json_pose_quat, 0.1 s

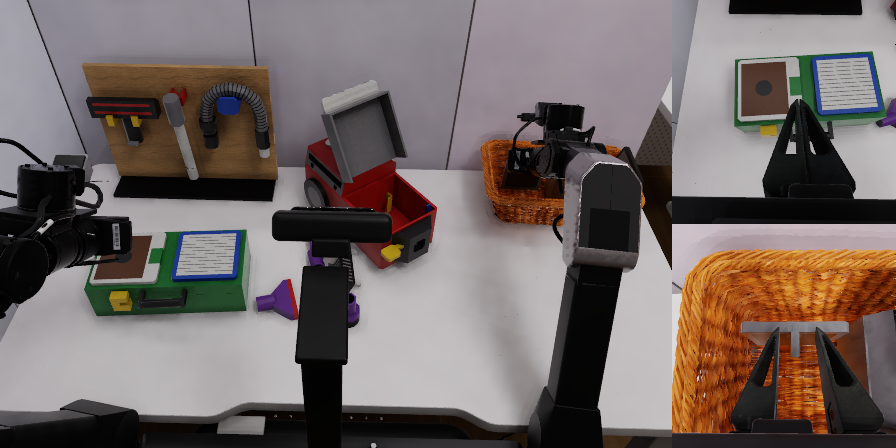R 547 -383 101, 79 -4 -61, -6 -100 0, 25. L 198 323 253, 82 0 -57, -1 -100 0, 0. Camera -385 -19 859, 70 2 -71, 3 -100 0
{"right": {"position": [0.547, -0.383, 0.101], "rotation": [0.011, 0.896, -0.026, 0.443], "gripper": 0.025}, "left": {"position": [0.198, 0.323, 0.253], "rotation": [0.001, 0.886, -0.002, 0.463], "gripper": 0.000}}

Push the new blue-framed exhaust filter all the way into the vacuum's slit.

{"right": {"position": [0.529, -0.380, 0.128], "rotation": [0.011, 0.898, -0.024, 0.439], "gripper": 0.026}, "left": {"position": [0.212, 0.320, 0.237], "rotation": [0.002, 0.899, -0.092, 0.429], "gripper": 0.011}}
